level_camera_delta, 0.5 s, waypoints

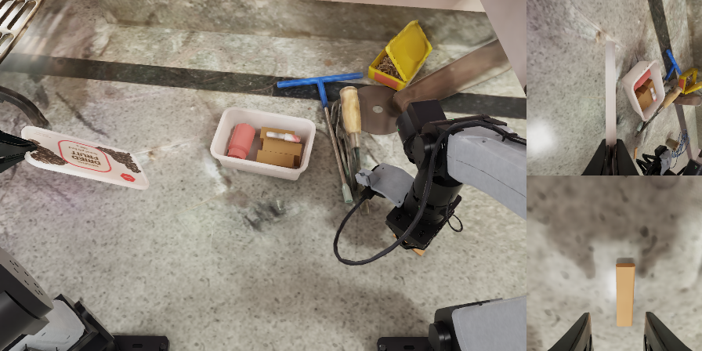R 212 688 306, 1 100 -2, 68 1 74, 34. L -328 493 349, 45 75 49, 48 -67 57, 5. Camera 730, -3 85 52, 100 3 0

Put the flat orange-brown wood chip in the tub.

R503536505502500500501 L500500500500500500495
